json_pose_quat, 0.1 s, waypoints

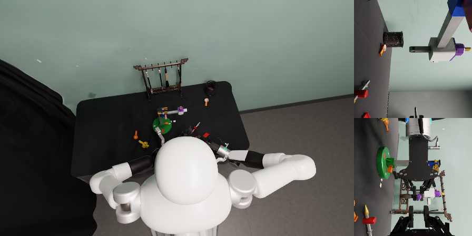R 343 -138 145, 62 79 1, 0 0 100, 18. L 402 -83 148, 60 -80 0, 0 0 100, 9. Camera -40 21 1267, 43 -2 -90, -10 -99 -2
{"right": {"position": [0.343, -0.138, 0.145], "rotation": [0.231, 0.230, 0.667, 0.670], "gripper": 0.018}, "left": {"position": [0.402, -0.083, 0.148], "rotation": [0.671, 0.670, 0.224, 0.225], "gripper": 0.009}}

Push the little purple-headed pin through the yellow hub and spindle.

{"right": {"position": [0.349, -0.129, 0.145]}, "left": {"position": [0.402, -0.083, 0.146], "rotation": [0.670, 0.672, 0.221, 0.225], "gripper": 0.000}}
